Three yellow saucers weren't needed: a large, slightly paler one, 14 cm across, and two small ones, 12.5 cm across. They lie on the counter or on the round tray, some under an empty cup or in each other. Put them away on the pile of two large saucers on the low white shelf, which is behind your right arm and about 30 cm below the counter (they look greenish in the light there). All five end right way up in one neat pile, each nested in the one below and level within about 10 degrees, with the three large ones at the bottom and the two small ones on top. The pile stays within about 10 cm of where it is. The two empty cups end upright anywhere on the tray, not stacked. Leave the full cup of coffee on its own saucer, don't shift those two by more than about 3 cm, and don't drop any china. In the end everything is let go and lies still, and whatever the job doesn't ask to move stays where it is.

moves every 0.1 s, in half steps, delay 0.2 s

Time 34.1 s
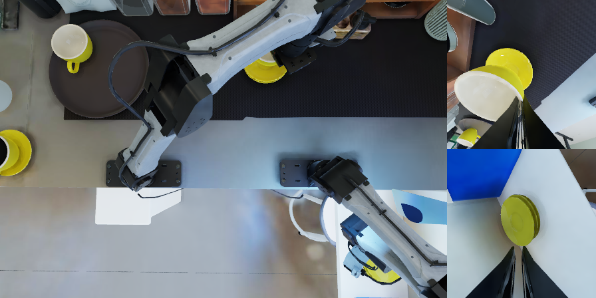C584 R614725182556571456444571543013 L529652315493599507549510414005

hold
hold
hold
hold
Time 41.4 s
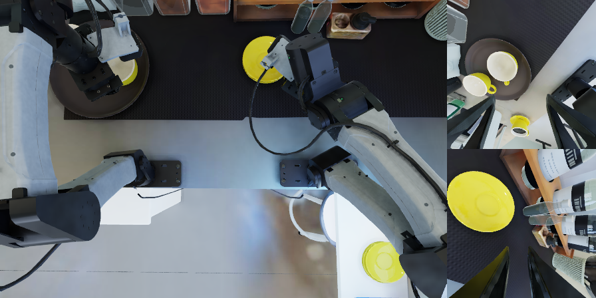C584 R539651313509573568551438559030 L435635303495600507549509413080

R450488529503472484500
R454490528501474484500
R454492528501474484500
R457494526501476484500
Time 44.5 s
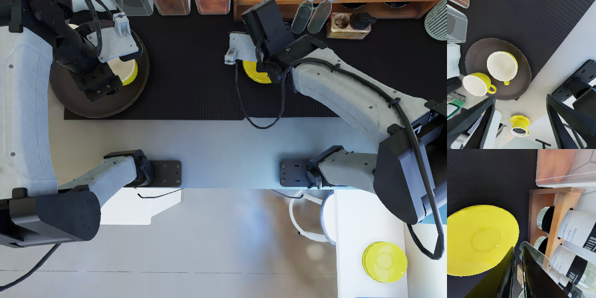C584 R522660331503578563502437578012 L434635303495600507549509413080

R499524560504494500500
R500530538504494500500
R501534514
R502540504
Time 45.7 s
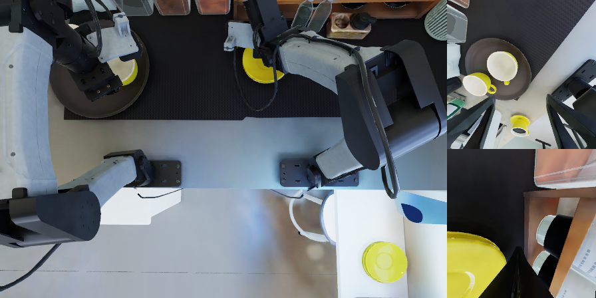C584 R521671343501576565502435576000 L434635303495600507549509413080

R506500466
R510506466
R512512465
R514514465
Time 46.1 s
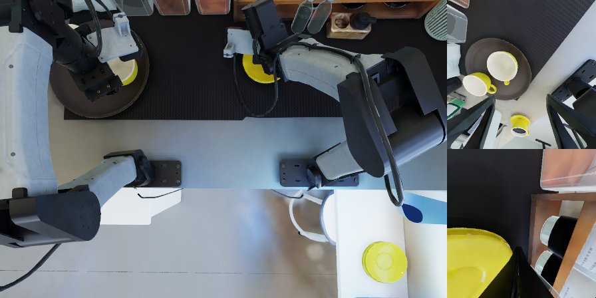C584 R520671340499576565501435576000 L434635303495600507549509413080

R514516463
R514514465
R514510469
R514508471496502496500
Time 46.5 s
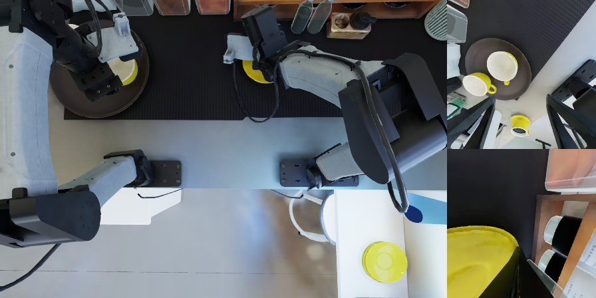C584 R520672336499576565501435576000 L434635303495600507549509413080

R515492475496502496500
R517476479494502496500
R517456455502504496514
R514442433510504497511
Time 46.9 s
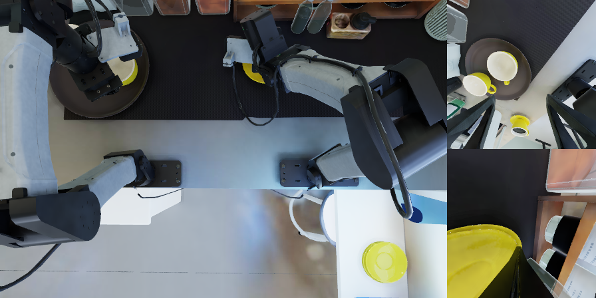C584 R520671335499576566501434576000 L434635303495600507549509413080

R511444414518504497520
R521464405516506493511
R529488405515508491515
R533496410515510489509
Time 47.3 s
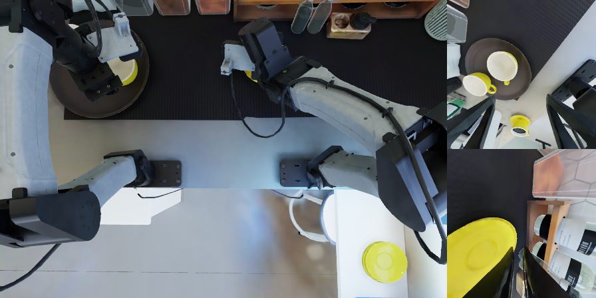C584 R518660326495569572501428569019 L434635303495600507549509413080

R535512416517512491505
R534520426515514491500
R537526448510516493500
R536522460510516493500
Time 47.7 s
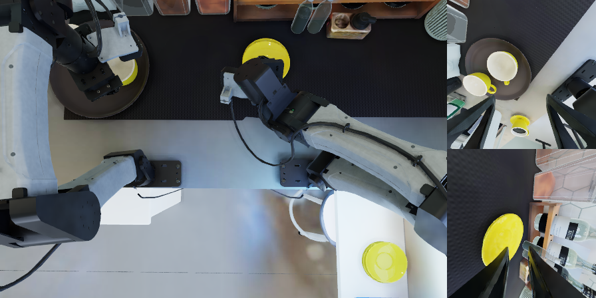C584 R517658312494562578499422563031 L434635303495600507549509413080

R534518466510514495500
R530518466510512495500
R532516472510512495500
R531516478508512494500
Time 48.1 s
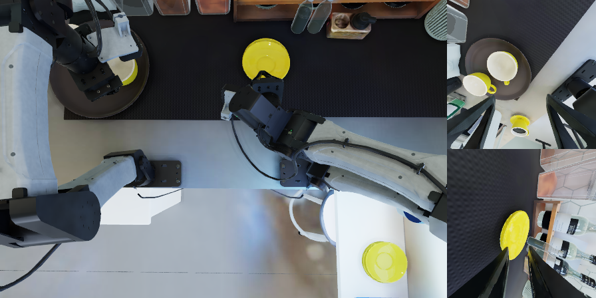C584 R518661305496559581499419559031 L434635303495600507549509413080

R533512486506510494500
R531510486506510494500
R529512484506508492500
R527514481506506492500
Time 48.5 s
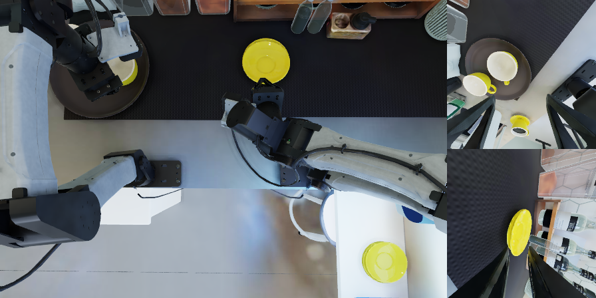C584 R518662301497557582501418557031 L434635303495600507549509413080

R531516482506508492500
R531514488504508492500
R530510494504508492500
R530508498504508492500
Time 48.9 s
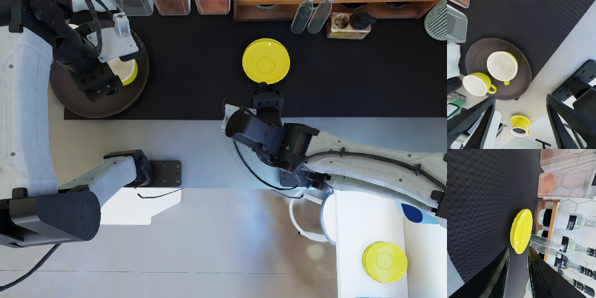C584 R518663299497555583501417556031 L434635303495600507549509413080

R528508498505506490500
R528510498503506490500
R526510497503504490500
R522508497502504492500
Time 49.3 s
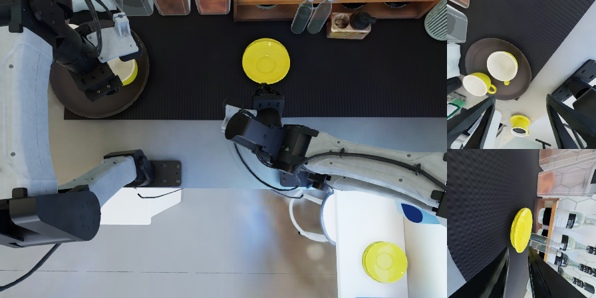C584 R518663299498555584502416555031 L434635303495600507549509413080

R514504499502502494500
R506500500
hold
hold
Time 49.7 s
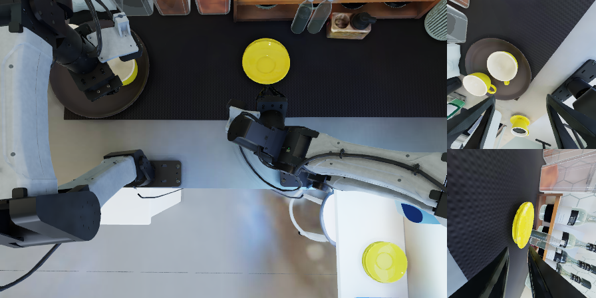C584 R521664298501554584500416554031 L434635303495600507549509413080

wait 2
R500504504
R500508508
R501514518
R499518526
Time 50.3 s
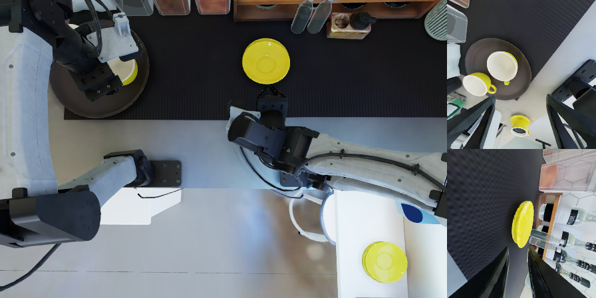C584 R522664298502553585499415553031 L434635303495600507549509413080

R494522530
R488522529498494504500
R483512523498492506500
R479506519500492506500
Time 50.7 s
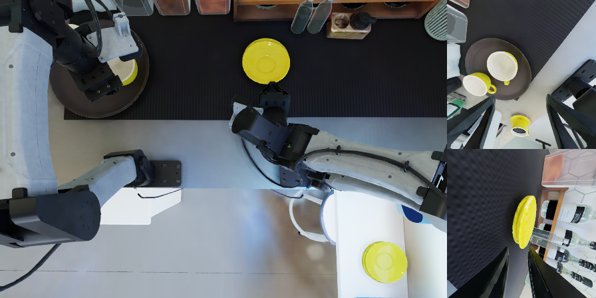C584 R524668302505553584499415553031 L434635303495600507549509413080

R479500519500492506500
R483502521498494504500
R487502525498494504500
R486502527498494502500
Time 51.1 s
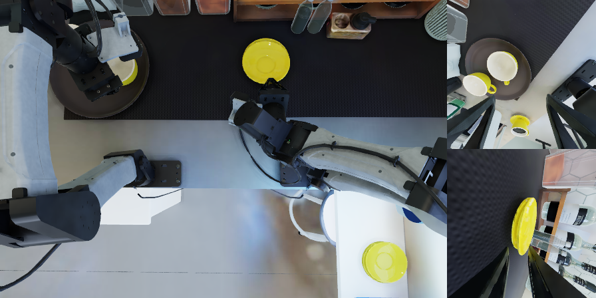C584 R524669304504553585500415553031 L434635303495600507549509413080

R484502527500494504500
R482500529500492504500
R481496523500492504500
R481496517500492504500
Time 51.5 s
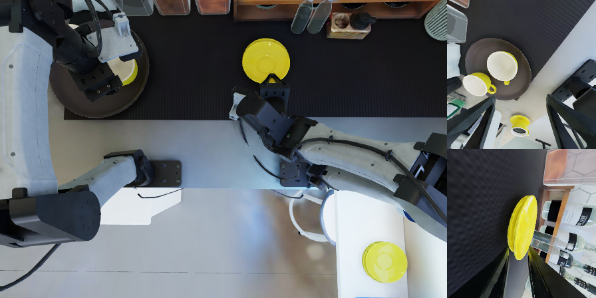C584 R524670308505554584500416554031 L434635303495600507549509413080

R479492509500492504469
R482492503500494504469
R484488499500496504489
R486484495500496504500
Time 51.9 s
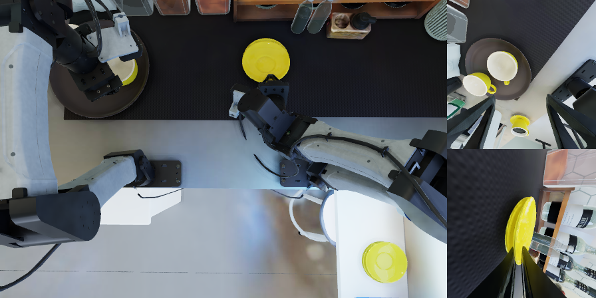C584 R524670309504554584499416554012 L434635303495600507549509413080

R486470491
R487456489502498506500
R486422491504500508497
R486394497505502510497
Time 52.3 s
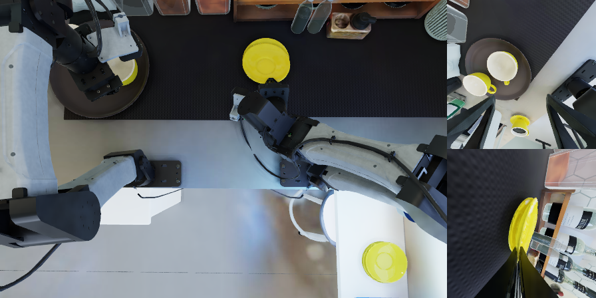C584 R524669307503555583496417555004 L434635303495600507549509413080

R490398503506504508497
R496420504504506504497
R502460502
R502478502
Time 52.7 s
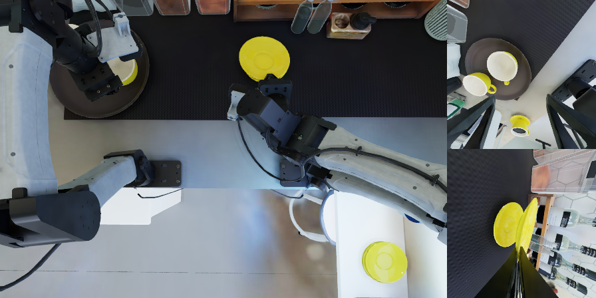C584 R522656305499554584499416554004 L434635303495600507549509413080

R498478508504504502497
R491472512508504506497
R487468513508504508497
R487468515509504511497
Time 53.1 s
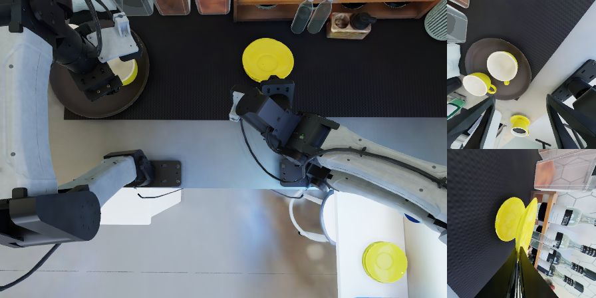C584 R524657304502557582496418557004 L434635303495600507549509413080

R487470513508502508497
R491480510506502506497
R494488506504502504497
R496494506
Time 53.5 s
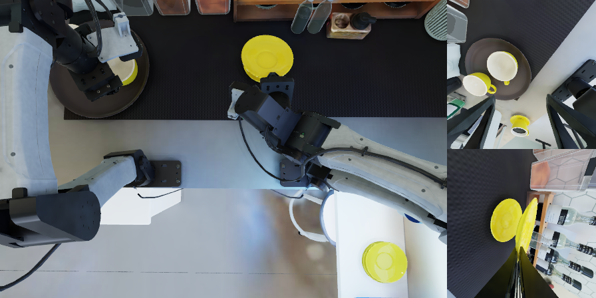C584 R523654305502556583498417556004 L434635303495600507549509413080

R496496504
hold
hold
hold
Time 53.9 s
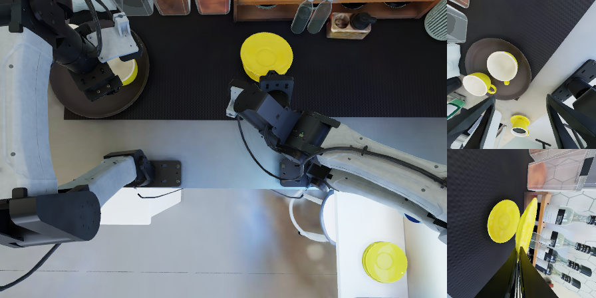C584 R522653306502555584499416555004 L434635303495600507549509413080

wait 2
R510490497502500504497
R518480495502500508497
R540462494501502514497
R559458491499504516497
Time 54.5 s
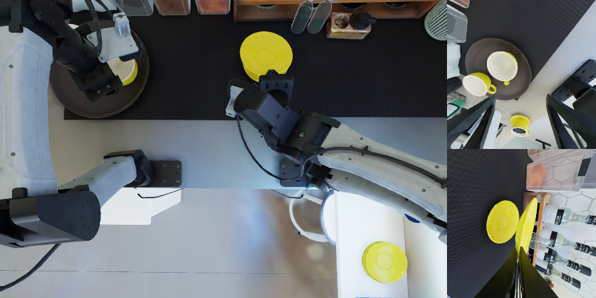C584 R522652306502554584500416554004 L434635303495600507549509413080

R573466490497504512497
R573476488496504508497
R573490488492506502497
R571498490492506500497
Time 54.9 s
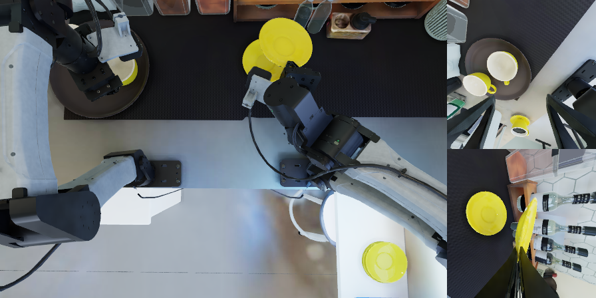C584 R532642307502548588517413547004 L434635303495600507549509413080

R571502488490508499497
R569506488490510499497
R567510486490512497497
R565512486490512499497
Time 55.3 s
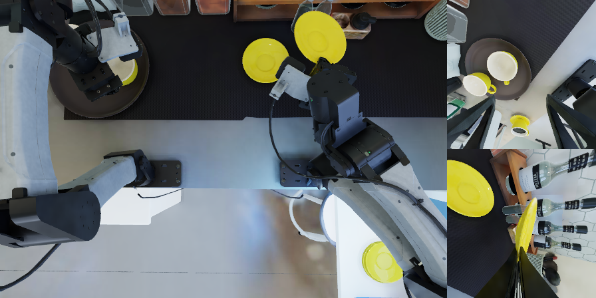C584 R548638306513547587527414543004 L434635303495600507549509413080

R563514483490514499497
R563516481490514499497
R559518479490514499497
R559520475490516499497
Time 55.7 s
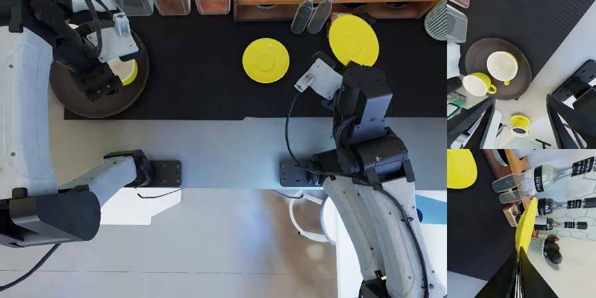C584 R563639304529550582534415540004 L434635303495600507549509413080

R556522473488516501497
R554526471488516501497
R554528467488516501497
R552530465488516503497
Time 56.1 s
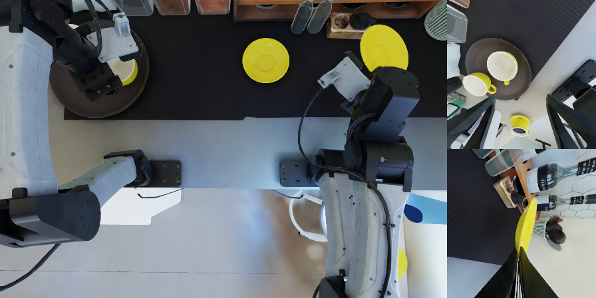C584 R577640300545552572541416536004 L434635303495600507549509413080

R550532463488516503497
R546536461488516505497
R542540458488514505497
R542544456488516505497
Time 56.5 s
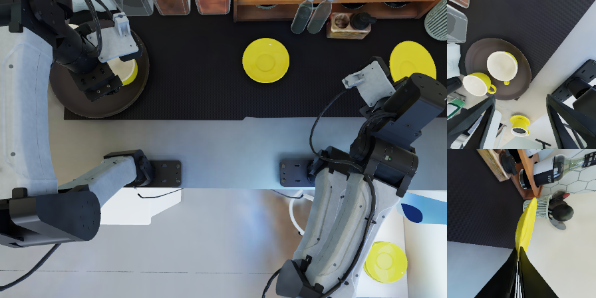C584 R589641292559555559547417529004 L434635303495600507549509413080

R539544454490514505497
R539540454490514505497
R539534452492514506497
R537530454494514506497
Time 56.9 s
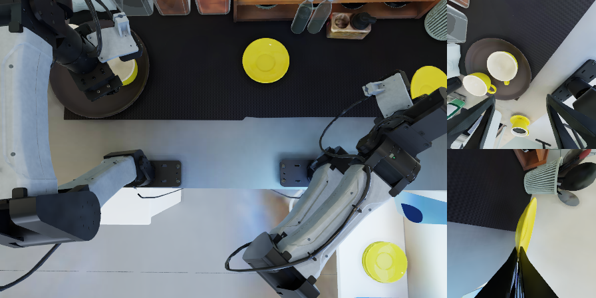C584 R599645281569559542554419524004 L434635303495600507549509413080

R535530452496514504497
R531530450496514504497
R529528446496514502497
R527526443496514502497
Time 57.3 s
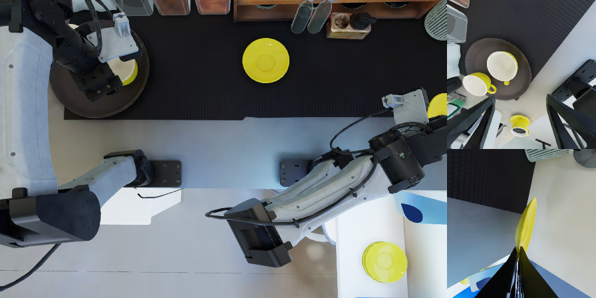C584 R607648269574562524560422517004 L434635303495600507549509413080

R525524445498512502497
R523524445498512502497
R521522445498512502497
R519522443498512502497
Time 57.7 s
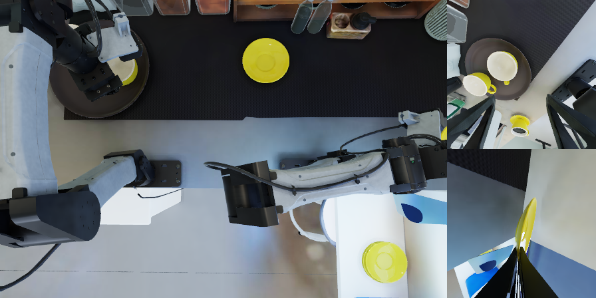C584 R612650256577564507563423507004 L434635303495600507549509413080

R517520441498512502497
R515518441500512500497
R515516439500512500497
R513514439500510498497
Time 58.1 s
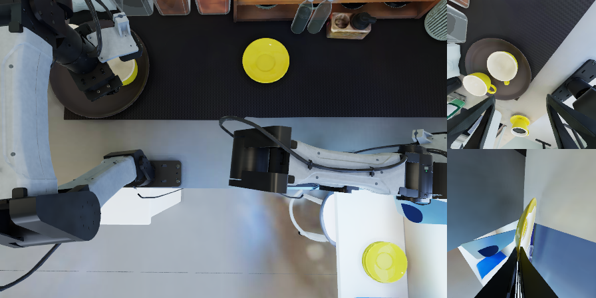C584 R615652242574566491566425498004 L434635303495600507549509413080

R513512439500510498497
R513508439500510496497
R514506437500510494497
R514504435500510494497
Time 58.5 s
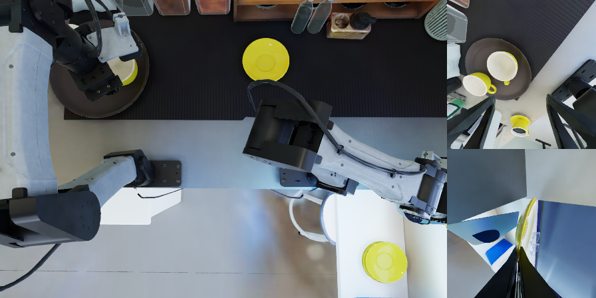C584 R615656228569569478568428487004 L434635303495600507549509413080

R516500433500510492497
R520502433503508490497
R522502431503508488497
R522508433503508488497
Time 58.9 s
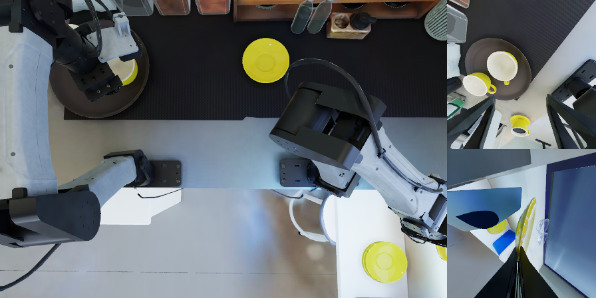C584 R614660215562572468568431476004 L434635303495600507549509413080

R522510433503508486497
R524516435505506486497
R524522435505506486497
R523530439505504484497
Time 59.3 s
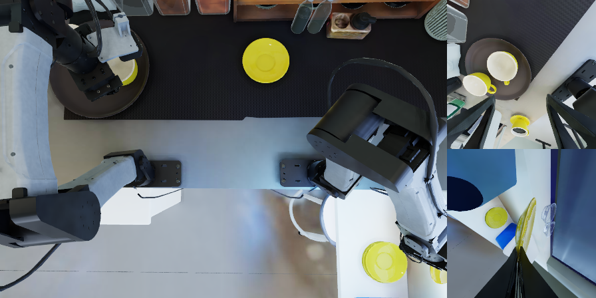C584 R614664202557573462565432466004 L434635303495600507549509413080

R523534443505504484497
R523542449503502484497
R527546453503502484497
R526552459501500482497
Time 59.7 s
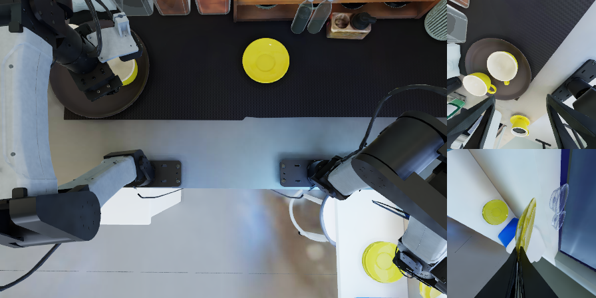C584 R614673191552575459561433457004 L434635303495600507549509413080

R524556465501500482497
R524558473499498482497
R523560479497496484497
R523564487497496484497
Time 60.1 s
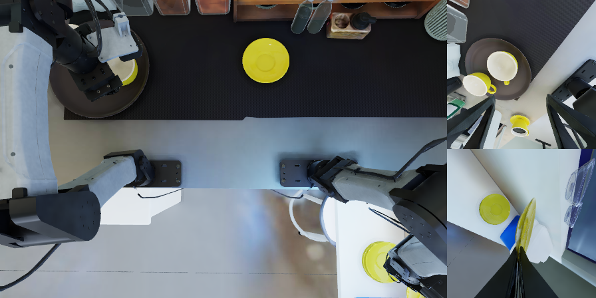C584 R614685183550575457558434452004 L434635303495600507549509413080

R520566493495494484497
R518568497493494484497
R518566499493492484497
R520562501491492483497
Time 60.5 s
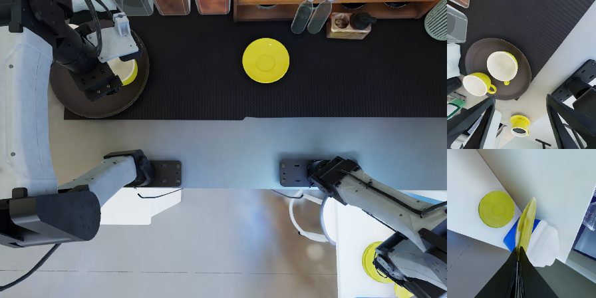C584 R615699181550575456557433451004 L434635303495600507549509413080

R522552501489490481497
R522534503489490481497
R522524507491488481497
R521516511493486484497
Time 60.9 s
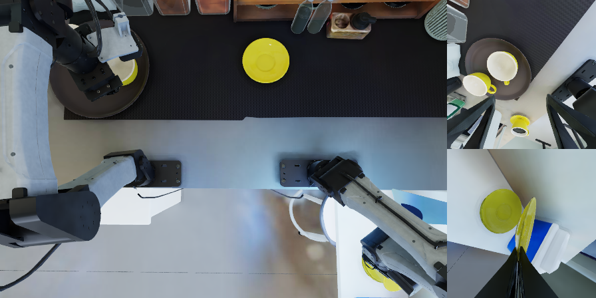C584 R615713180551572454555431453004 L434635303495600507549509413080

R521518515495486484497
R517518521499486488497
R513518525501486490497
R511510527503486490497
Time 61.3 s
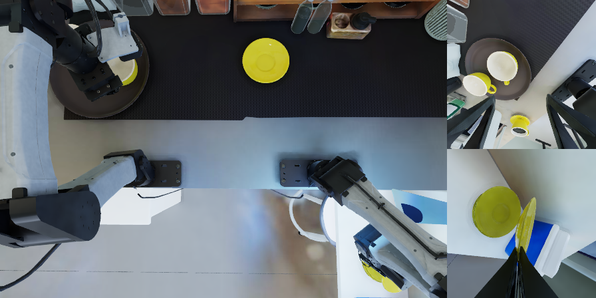C584 R617718178555567450552426457004 L434635303495600507549509413080

R511510527503486490497
R510514529503484490497
R510518531504484492497
R508518533504484492497
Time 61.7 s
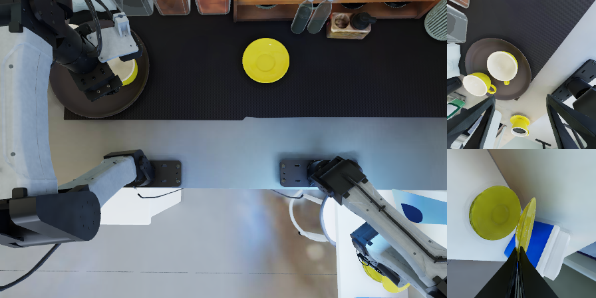C584 R618719177556565449551424459004 L434635303495600507549509413080

R506510532504484494497
R506506530504486494497
R506502530504486494497
R506502530506486496497
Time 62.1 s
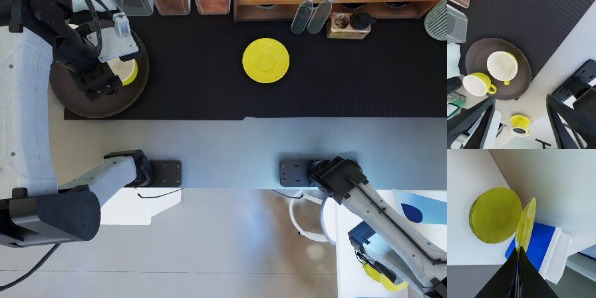C584 R618722178558564449550423460004 L434635303495600507549509413080

R504504532506486496497
R502506534506486496497
R500506532506488498497
R501506526506490498497
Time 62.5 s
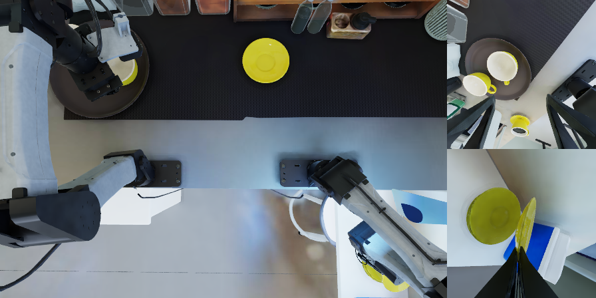C584 R619722177559563449549422461004 L434635303495600507549509413080

R501502514504494498497
R504500504
hold
hold
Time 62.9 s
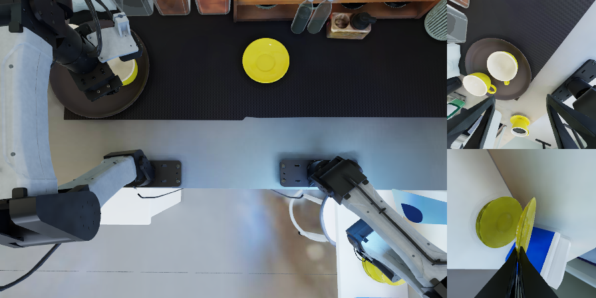C584 R619722181562563454550422462004 L434635303495600507549509413080

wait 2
R498510494500500502497
R501518490500498502497
R503532482500496500497
R505542478500494500497
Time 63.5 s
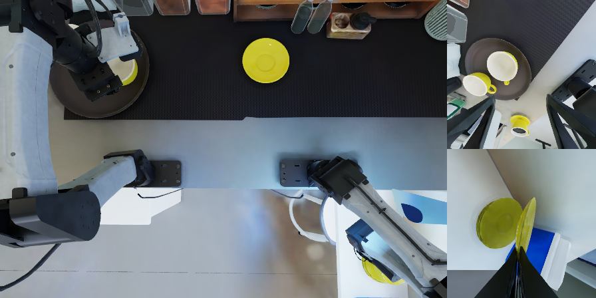C584 R619723181563563454550422462004 L434635303495600507549509413080

R503544486502494500497
R502542496502494502497
R502534504
R502528506
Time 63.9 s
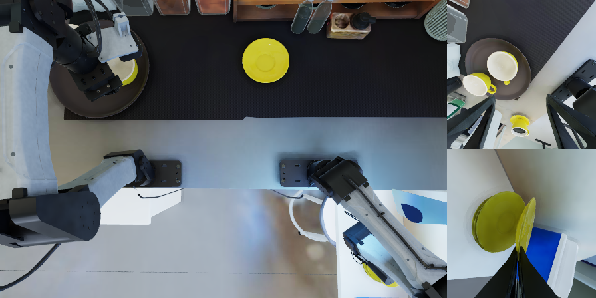C584 R619729177564562454550422463004 L434635303495600507549509413080

R502516502
R504508500
R504502498500500500514
R502504500500500500510
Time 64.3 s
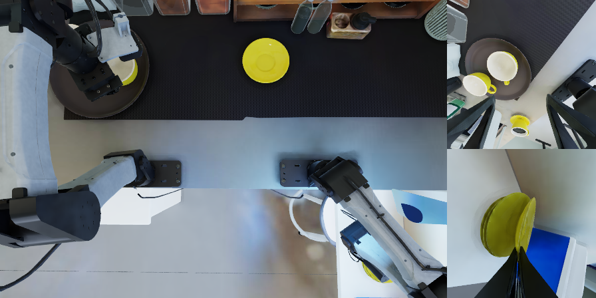C584 R619733178564564456552423463004 L434635303495600507549509413080

R496512504500500500507
R489522509
R487526513
R483526513
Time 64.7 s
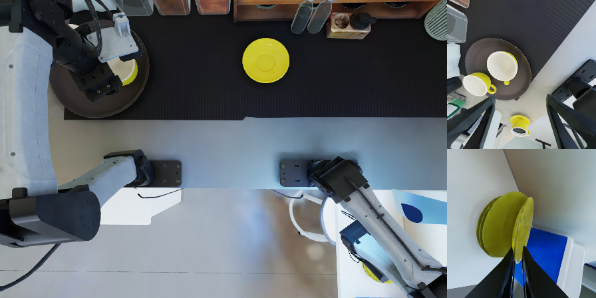C584 R619733178564562455551422465014 L434635303495600507549509413080

R481518515
R477512517
R473502521504500504500
R471496524506498506500
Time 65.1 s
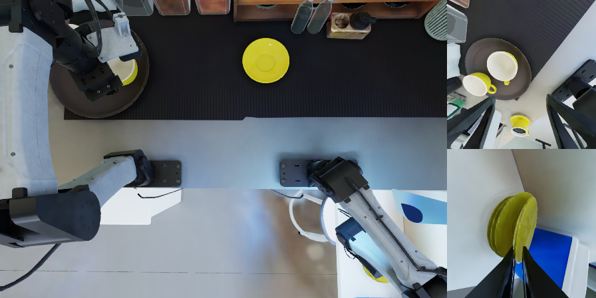C584 R617736179565562455551421465014 L434635303495600507549509413080

R471476524509498511500
R477452519509498513500
R490440505507498512500
R494448502507500510500
